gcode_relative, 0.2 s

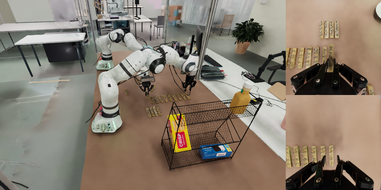R 724 -270 66, 2 1 -100, 100 -3 2, 46. L 324 -262 69, 1 -32 -95, -100 3 -2, 22. Camera 41 -1402 865, 17 81 -57, 98 -21 0

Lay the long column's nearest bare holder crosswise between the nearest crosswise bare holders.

T1 G91 G1 X-44.3 Y26.7 Z0.1 A2.1 B-0.5 C-4.7 S46.4
T2 G91 G1 X-14.5 Y28.9 Z-0.4 A-0.9 B-0.1 C-0.1 S0.0
